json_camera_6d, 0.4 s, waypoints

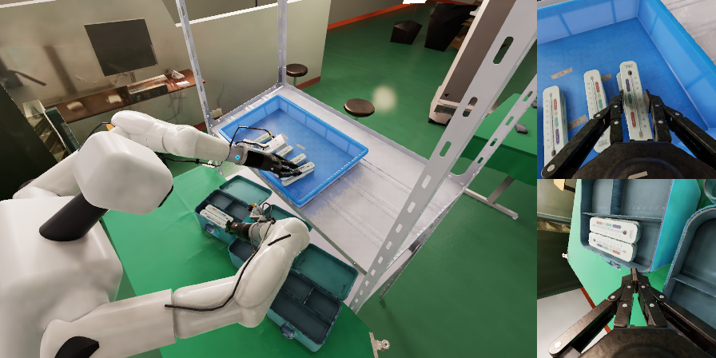R -162 207 1058, -52 14 84, 69 65 31, 0. L 109 -34 1019, 79 17 59, 31 72 -62, 32. Camera 1047, 0 -69 -72
{"right": {"position": [-0.162, 0.207, 1.058], "rotation": [0.505, -0.746, 0.434, 0.692, 0.651, 0.313], "gripper": 0.000}, "left": {"position": [0.109, -0.034, 1.019], "rotation": [0.525, -0.676, -0.518, 0.311, 0.719, -0.622], "gripper": 0.032}}

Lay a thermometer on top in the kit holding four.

{"right": {"position": [-0.162, 0.207, 1.058], "rotation": [0.498, -0.752, 0.430, 0.696, 0.643, 0.318], "gripper": 0.000}, "left": {"position": [0.025, -0.059, 0.961], "rotation": [0.605, -0.572, -0.554, 0.066, 0.730, -0.681], "gripper": 0.020}}
